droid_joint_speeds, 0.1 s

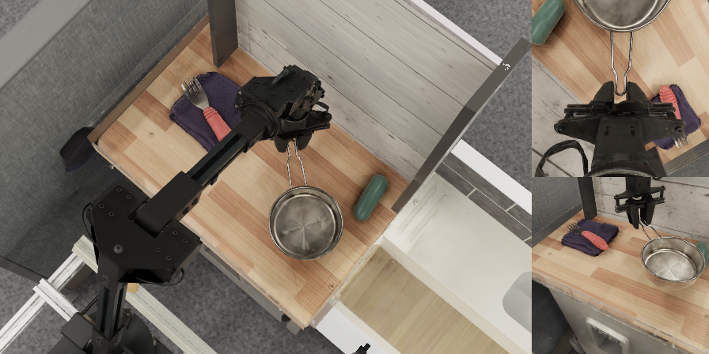R joints 4 22 2 -1 71 -48, 353 16 70, -9 -5 -99, -79 61 4, 14. Camera 100 -168 1037, 19 17 -97, 66 -75 0

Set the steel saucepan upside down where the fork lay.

[-0.28, -0.88, 0.74, 1.16, -0.32, -1.40, 1.00]
